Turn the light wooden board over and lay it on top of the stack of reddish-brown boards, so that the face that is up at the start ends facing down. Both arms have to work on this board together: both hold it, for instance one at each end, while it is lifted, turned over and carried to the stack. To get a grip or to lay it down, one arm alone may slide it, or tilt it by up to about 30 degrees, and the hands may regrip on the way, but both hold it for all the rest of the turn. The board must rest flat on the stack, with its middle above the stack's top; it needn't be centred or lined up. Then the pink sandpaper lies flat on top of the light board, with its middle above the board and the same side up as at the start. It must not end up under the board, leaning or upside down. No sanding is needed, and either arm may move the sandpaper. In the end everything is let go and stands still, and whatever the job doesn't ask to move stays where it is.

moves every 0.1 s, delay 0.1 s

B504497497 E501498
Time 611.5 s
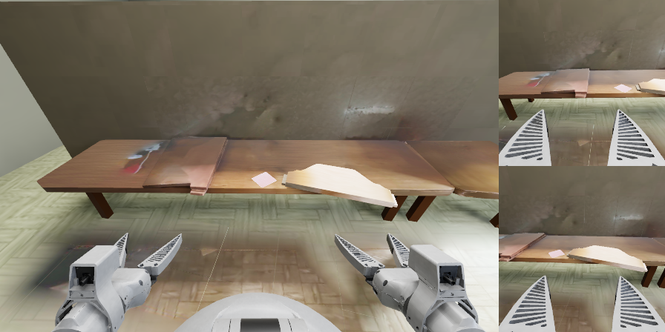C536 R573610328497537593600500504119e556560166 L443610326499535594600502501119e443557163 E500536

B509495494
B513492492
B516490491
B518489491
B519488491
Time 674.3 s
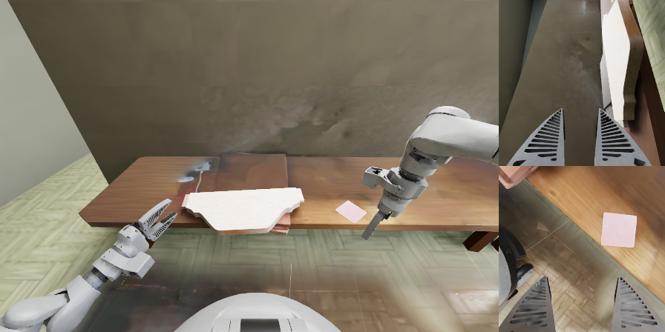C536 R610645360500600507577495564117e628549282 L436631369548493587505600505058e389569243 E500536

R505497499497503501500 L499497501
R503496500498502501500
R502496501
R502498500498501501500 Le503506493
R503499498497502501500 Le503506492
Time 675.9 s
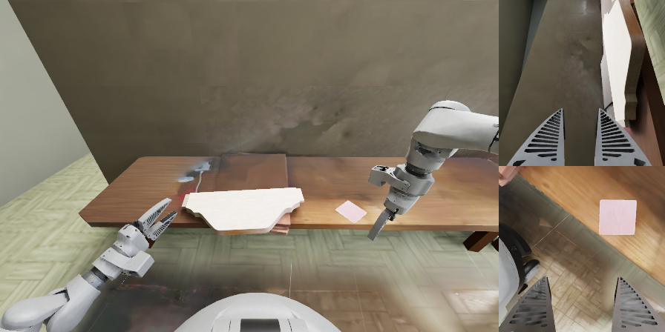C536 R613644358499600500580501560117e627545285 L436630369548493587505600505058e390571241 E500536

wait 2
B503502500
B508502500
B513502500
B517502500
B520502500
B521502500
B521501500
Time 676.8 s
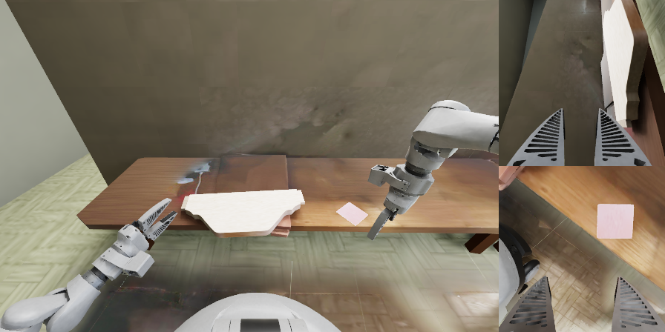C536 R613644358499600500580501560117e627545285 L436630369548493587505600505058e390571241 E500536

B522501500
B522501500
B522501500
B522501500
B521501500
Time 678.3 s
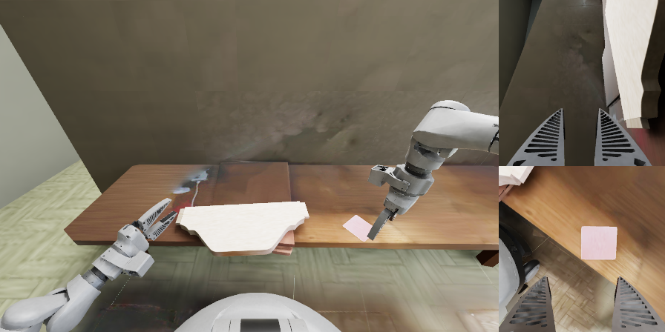C536 R613644358499600500580501560117e627545285 L436630369548493587505600505058e390571241 E500536

B521500500
B522500500
B522500500
B522500500
B522500500
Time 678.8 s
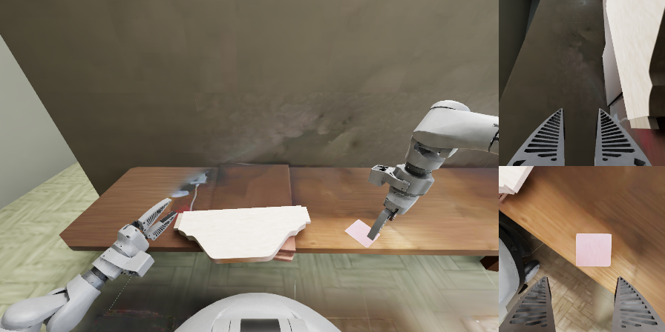C536 R613644358499600500580501560117e627545285 L436630369548493587505600505058e390571241 E500536

B521500500
B521500500
B521500500
B521500500
B522500500
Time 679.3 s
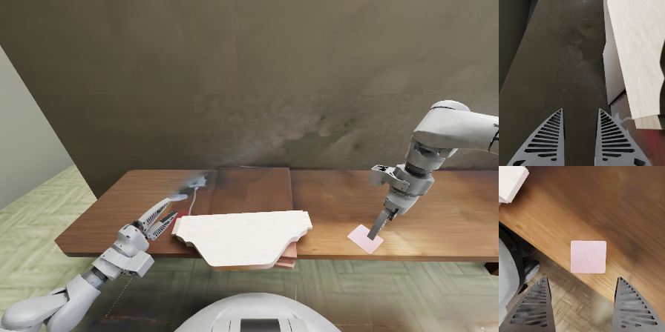C536 R613644358499600500580501560117e627545285 L436630369548493587505600505058e390571241 E500536

B522500500
B522500500
B522500500
B522500500
B516500500
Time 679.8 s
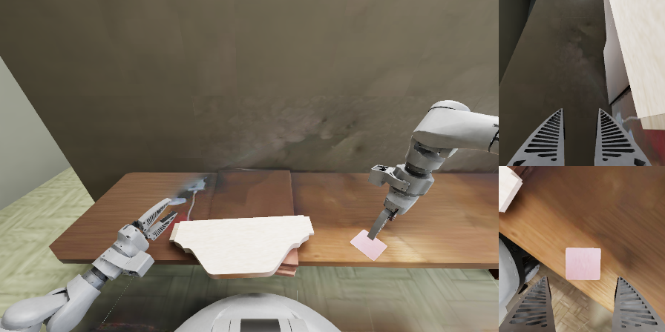C536 R613644358499600500580501560117e627545285 L436630369548493587505600505058e390571241 E500536

B512500500
B507500500
hold
hold
hold
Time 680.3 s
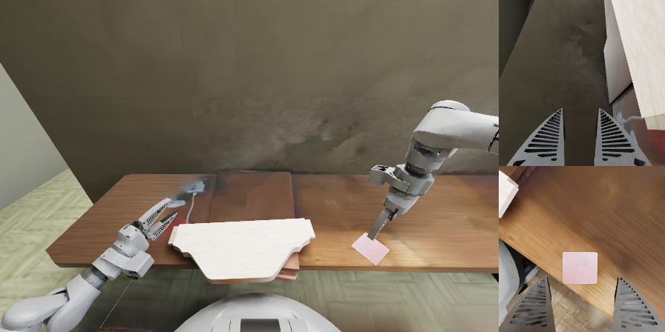C536 R613644358499600500580501560117e627545285 L436630369548493587505600505058e390571241 E500536

hold
R500505499
R500511498
R499523496
R499531495
R499534493
R499531494
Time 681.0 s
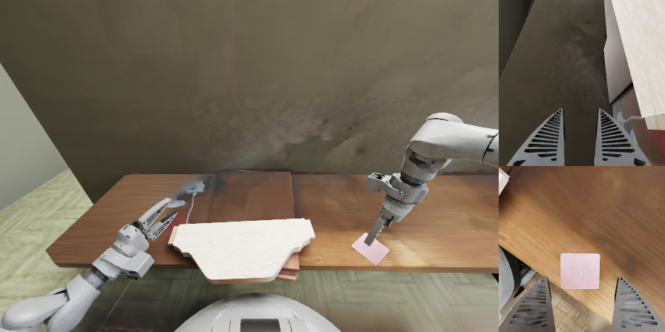C536 R613653357499600500580500560117e626549285 L436630369548493587505600505058e390571241 E500536

R499525495
R499520497e498502502
R500516498e498500502
R501508505
R500508503
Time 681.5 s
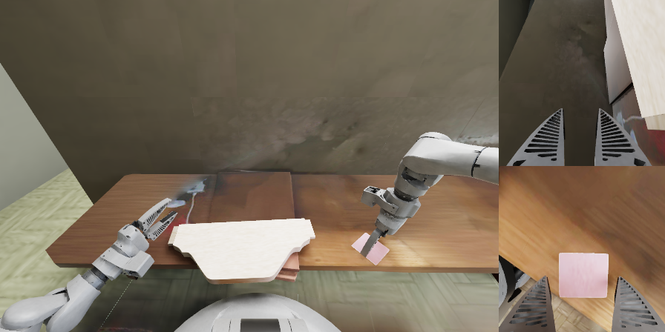C536 R613664355499600500580501560117e625552284 L436630369548493587505600505058e390571241 E500536

R500508499
R501507498499501500496
R501507498
R500507498
R500507498e500496501
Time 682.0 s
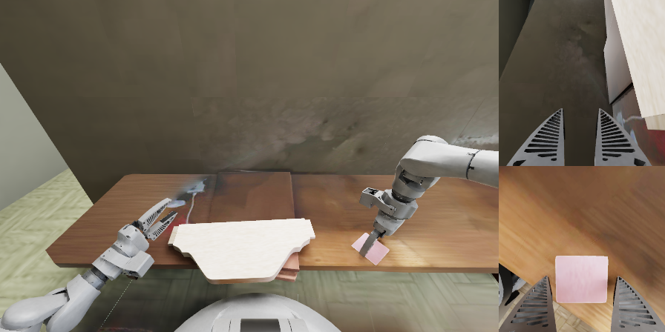C536 R613667356499600500580501559113e624553285 L436630369548493587505600505058e390571241 E500536

R500505498e501494501
R501498507
R501500504
R501501500500500500495
R501501499500500500495
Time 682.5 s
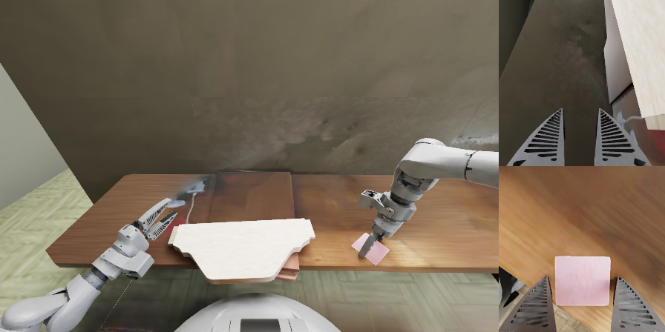C536 R613669356499600499580501559112e624552286 L436630369548493587505600505058e390571241 E500536

R501501500500500500492
R501501500500500500492
R501501499500500500492
R501500499500500500492
R501500499500500500492
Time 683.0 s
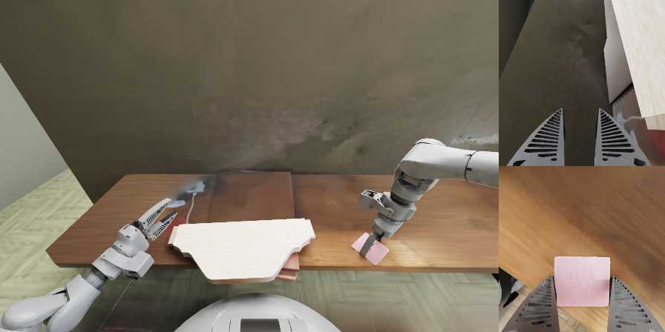C536 R613669356499600500580501559096e624552286 L436630369548493587505600505058e390571241 E500536

R500500499500500500492
R500500499500500500495
R500501499500500500492
R500500500500500500495
R500500500500500500495
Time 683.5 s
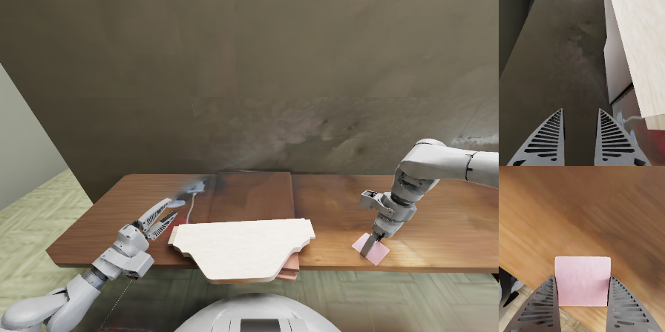C536 R613669356499600500580501560091e624552286 L436630369548493587505600505058e390571241 E500536

R500500500500500500506
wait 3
R500496500
R499491500
R496479500
R493469502
R485460504
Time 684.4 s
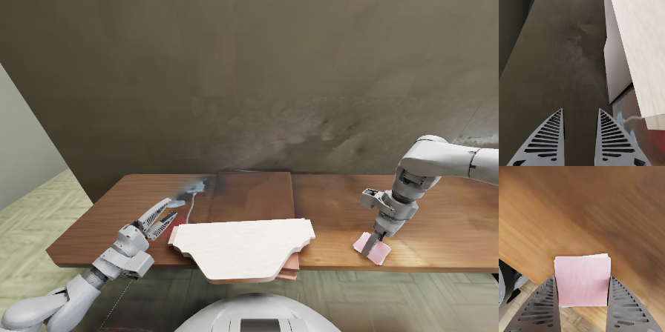C536 R612663355499600499580501560091e625550286 L436630369548493587505600505058e390571241 E500536

R480455504
R472461504501498500500
R465468503501497499500
R461481502500496499500e492478518
R464484511502495499500
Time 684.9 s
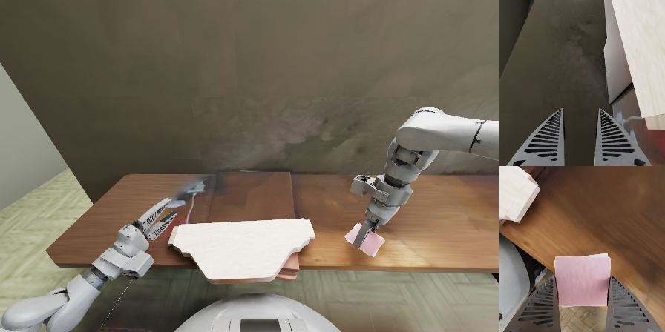C536 R598650353499600497579502561091e624544289 L436630369548493587505600505058e390571241 E500536

R464489509502495499500
R464495503501495499500
R464496503501494499500
R463497501500494499500
R476497501500496500500
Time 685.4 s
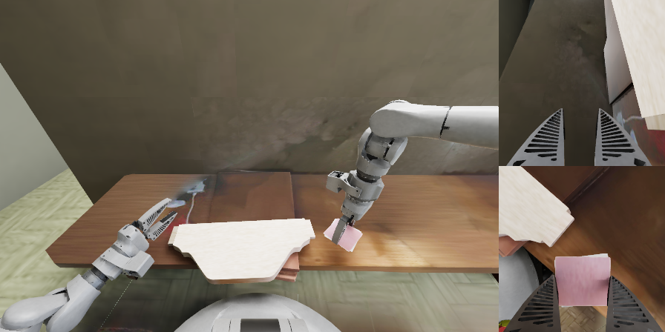C536 R579647355500600499573501568091e618540298 L436630369548493587505600505058e390571241 E500536

R477497502500497499500
R470497502500496499500e484488516
R463497501500495499500e481485518
R474493508502497500500
R475495507502496500500
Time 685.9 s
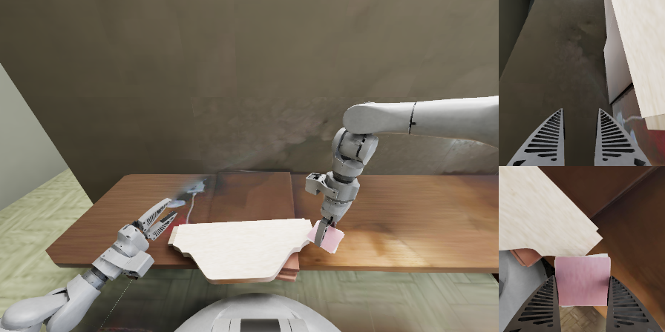C536 R565647354501600498569501573091e610537306 L436630369548493587505600505058e390571241 E500536

R469498503501496499500
R462498501500495499500e475486518
R475499501500496500500e483482512
R473493507502496500500
R467494505502496500500
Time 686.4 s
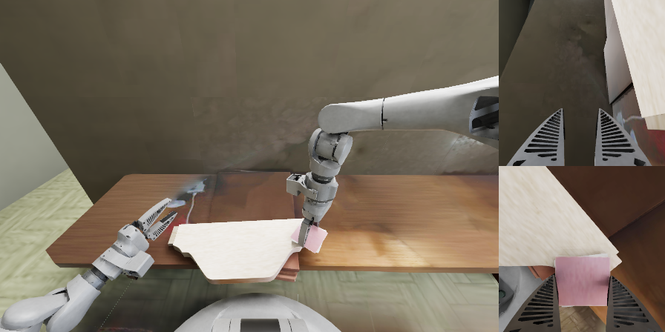C536 R551648354502600498564500577091e601533312 L436630369548493587505600505058e390571241 E500536

R462497503501495500500
R474497503500497500500e478485510
R473498501500497500500e475483510
R466494506502496499500
R461495503501495499500
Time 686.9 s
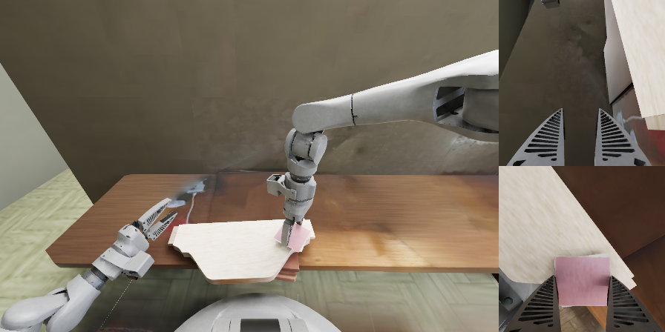C536 R537647354503600498559500581091e590529317 L436630369548493587505600505058e390571241 E500536

R476498502500496500500
R474499498500497500500e475490505
R469500499500496499500e467489505
R460496504501495500500
R464500504501496499500
